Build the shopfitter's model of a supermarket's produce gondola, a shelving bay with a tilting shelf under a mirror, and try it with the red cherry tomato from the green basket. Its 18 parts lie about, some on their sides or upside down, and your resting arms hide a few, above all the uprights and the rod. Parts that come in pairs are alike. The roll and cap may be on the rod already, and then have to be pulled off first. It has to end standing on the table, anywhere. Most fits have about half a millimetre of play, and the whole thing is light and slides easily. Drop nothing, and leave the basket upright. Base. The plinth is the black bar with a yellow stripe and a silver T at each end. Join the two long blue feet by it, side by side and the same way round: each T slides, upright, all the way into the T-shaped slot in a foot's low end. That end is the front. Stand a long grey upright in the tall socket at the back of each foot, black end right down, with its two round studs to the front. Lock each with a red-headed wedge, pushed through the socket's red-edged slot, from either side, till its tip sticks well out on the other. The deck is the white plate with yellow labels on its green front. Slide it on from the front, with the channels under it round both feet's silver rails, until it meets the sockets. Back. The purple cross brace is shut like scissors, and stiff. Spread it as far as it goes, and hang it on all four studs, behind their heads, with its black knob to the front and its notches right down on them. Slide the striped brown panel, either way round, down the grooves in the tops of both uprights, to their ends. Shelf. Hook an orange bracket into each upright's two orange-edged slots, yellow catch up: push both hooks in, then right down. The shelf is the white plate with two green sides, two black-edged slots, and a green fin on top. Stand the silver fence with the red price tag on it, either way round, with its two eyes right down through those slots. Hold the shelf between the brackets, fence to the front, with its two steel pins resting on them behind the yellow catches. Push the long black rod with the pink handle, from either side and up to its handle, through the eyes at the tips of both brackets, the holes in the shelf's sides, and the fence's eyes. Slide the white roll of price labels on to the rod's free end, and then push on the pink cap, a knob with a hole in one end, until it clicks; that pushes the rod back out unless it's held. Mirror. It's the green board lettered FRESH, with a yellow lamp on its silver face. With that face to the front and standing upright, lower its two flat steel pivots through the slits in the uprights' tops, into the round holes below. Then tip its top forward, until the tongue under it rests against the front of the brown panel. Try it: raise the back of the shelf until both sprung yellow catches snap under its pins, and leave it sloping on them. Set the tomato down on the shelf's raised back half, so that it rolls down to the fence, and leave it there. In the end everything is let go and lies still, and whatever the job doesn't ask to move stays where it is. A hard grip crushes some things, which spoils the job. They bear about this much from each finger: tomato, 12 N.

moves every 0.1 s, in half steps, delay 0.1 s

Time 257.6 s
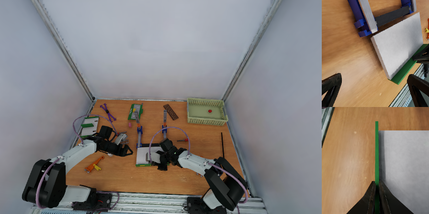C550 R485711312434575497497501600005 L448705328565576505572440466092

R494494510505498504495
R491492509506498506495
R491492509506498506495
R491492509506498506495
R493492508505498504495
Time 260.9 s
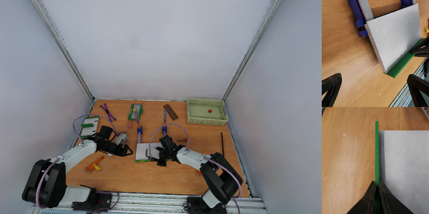C550 R483711319432573499497498600005 L448705328565576505572440466092

R503500494
R503500494
R502500495
R502500495
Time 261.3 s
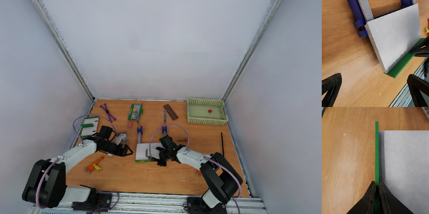C550 R483711319432573499497499600005 L448705328565576505572440466092

R503500496
R503500496
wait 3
R500500504
R500500509
R501500511
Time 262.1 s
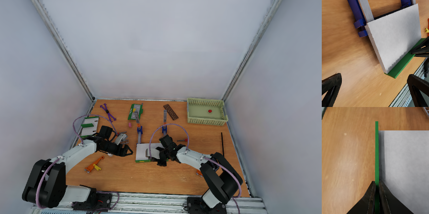C550 R484711318432573498496500600005 L448705328565576505572440466092

R500502516
R498504522
R499504523
R499504519
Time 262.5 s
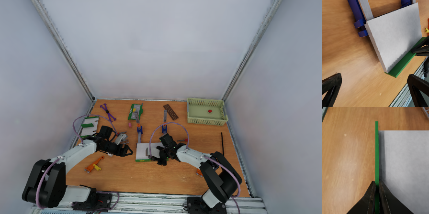C550 R484710320432573497496501600005 L448705328565576505572440466092

R499504512
R498504508
R498504508
R498504508
R499504507
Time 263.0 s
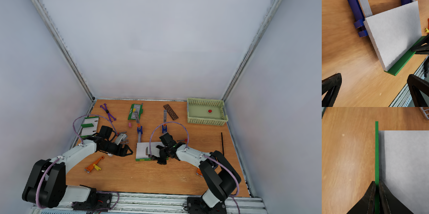C550 R484710320432573497496501600005 L448705328565576505572440466092

R499504507
R500504504
R500504504
R499504503
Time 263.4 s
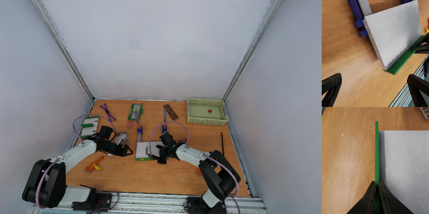C550 R484711321432573497496500600005 L448705328565576505572440466092

hold
hold
hold
hold
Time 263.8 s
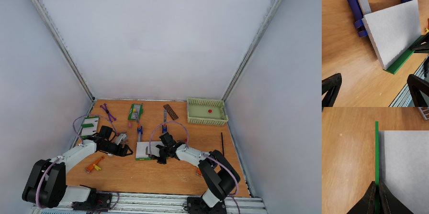C550 R483711322432573498496499600005 L448705328565576505572440466092

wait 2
R502502499502500499514
R502502499502500499513
R502502499502500499512
R505504497
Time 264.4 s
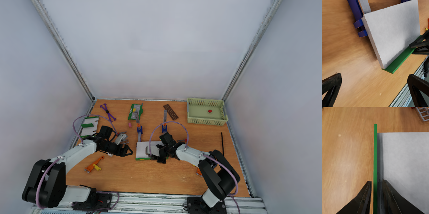C550 R483710322431573499496498600017 L448705328565576505572440466092

R506506494
R506506494
R505504493496502500500
R505504493496502505500
R506504499496502505500
R502502504496500505500
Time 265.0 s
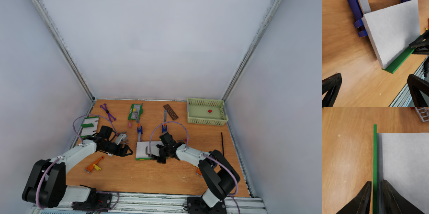C550 R483711322431573499496498600017 L448705328565576505572440466092

R498494517496500505500
R495494521496498505500
R491490521497498504500
R492488523
